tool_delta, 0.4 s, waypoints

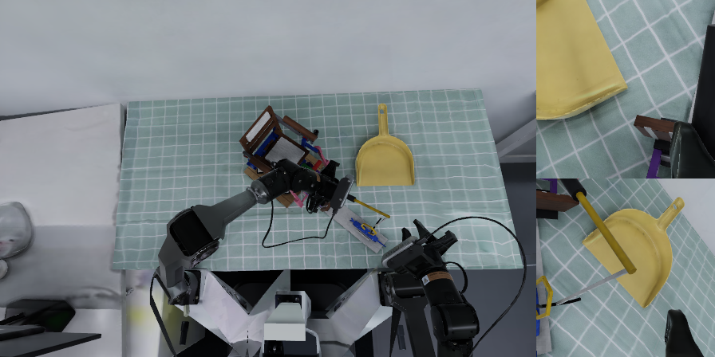R 283 792 120, -3 57 82, 64 -62 45, 27. L 134 918 248, 58 81 4, -43 35 -83, 15. Camera 1062, -6 95 30, 100 6 0

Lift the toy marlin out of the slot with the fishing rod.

R500500500500500500501 L500506498498501503485
